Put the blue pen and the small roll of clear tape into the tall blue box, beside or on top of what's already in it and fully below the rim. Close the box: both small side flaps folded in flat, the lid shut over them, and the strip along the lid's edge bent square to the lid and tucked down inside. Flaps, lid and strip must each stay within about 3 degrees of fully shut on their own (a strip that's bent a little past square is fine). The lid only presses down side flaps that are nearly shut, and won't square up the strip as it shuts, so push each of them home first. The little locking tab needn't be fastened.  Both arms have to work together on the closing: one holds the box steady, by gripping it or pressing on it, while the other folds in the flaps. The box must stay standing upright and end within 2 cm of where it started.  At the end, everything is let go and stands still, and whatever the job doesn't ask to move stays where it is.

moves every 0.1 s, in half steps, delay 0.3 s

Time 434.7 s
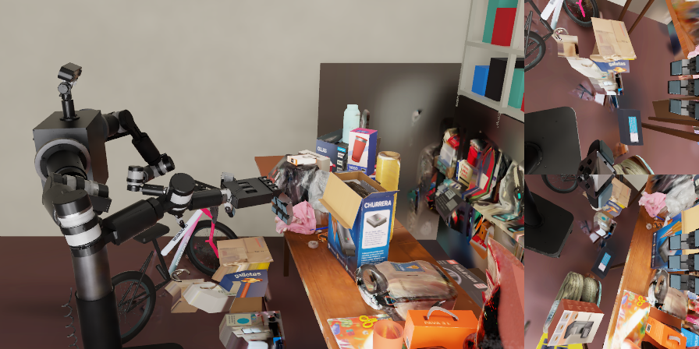C520 R484657589484597518402482512114e399622486 L420732725488599511577502564114e363696795 E500525

R466466570492496487500e544446545
R464466567494494487500e542452547
R467470560498494488500e534462541
R468474554499494490500e531470539
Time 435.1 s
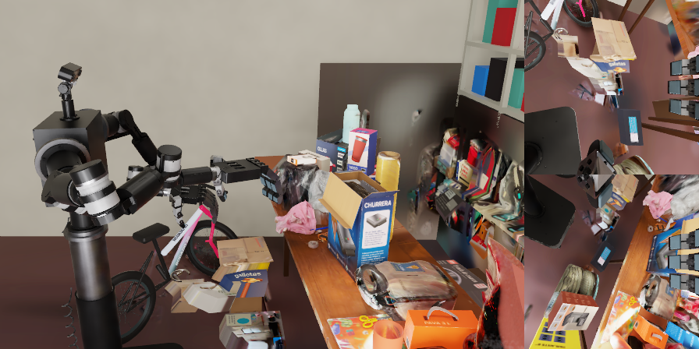C520 R477649605492599508401492510114e408609494 L420732725488599511577502564114e363696795 E500525

R471478546501496492500e527476534
R474482537503496492500e522480528
R482488526501496494500e515486520
R490492515e510492512
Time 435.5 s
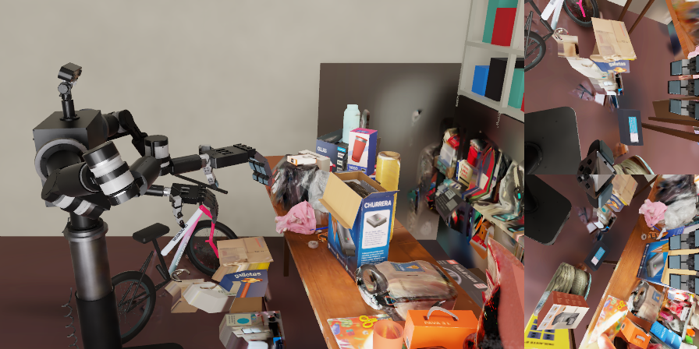C520 R469643617499600508400499506114e414601502 L420732725488599511577502564114e363696795 E500525

R497496504e505498505
hold
hold
hold
